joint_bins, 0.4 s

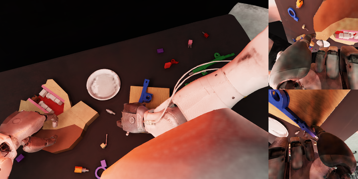R joints 100 -17 -45 108 -113 1 -36, 347 4 52, 27 -11 -96, -68 -72 -11, 20, tips -50 -78 195, -47 -105 195, -28 -77 96, -8 -81 89, 9 -88 81. L joints 79 -81 -4 107 -103 10 10, 392 249 135, -7 -25 -97, 97 -23 -1, 23, tips -51 77 194, -50 108 194, -29 79 95, -10 81 92, 9 87 82. Camera 186 62 801, 34 -14 -93, -37 -93 0

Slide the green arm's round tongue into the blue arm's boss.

138 107 138 148 128 138 133 84 126 132 129 126 124 129 128 128 128 128 128 128 128 128 128 128 128 128 128 128 128 128 65 128 128 128 128 128 128 128 128 128 128 128 128 128 128 128
